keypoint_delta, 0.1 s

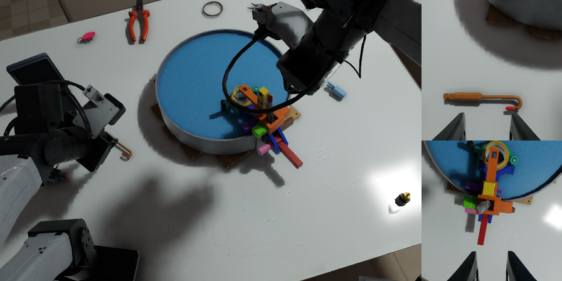R 99 495 363, -21 96 19, 68 0 74, 24. L -256 648 361, 22 80 55, 78 19 -59, 34. Camera 737, -6 88 47, 100 7 0

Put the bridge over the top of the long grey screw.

R500500500497500496503500503 L475487504504499498498497505
